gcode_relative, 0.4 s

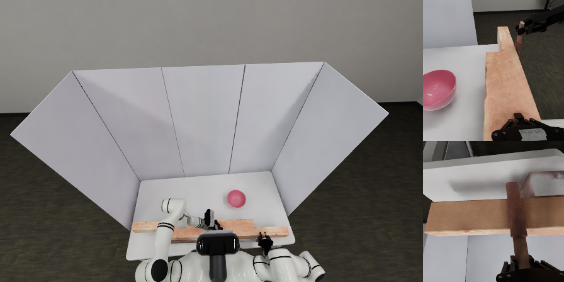R 191 -310 208, 93 -3 -36, 3 100 0, 24. L 253 -53 157, -2 -71 -70, -100 2 0, 0. Camera -77 34 1421, 66 -4 -75, -5 -100 1

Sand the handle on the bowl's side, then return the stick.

T1 G91 G1 X-0.6 Y-22.9 Z-0.4 A0.3 B-0.2 C0.1 S0.0
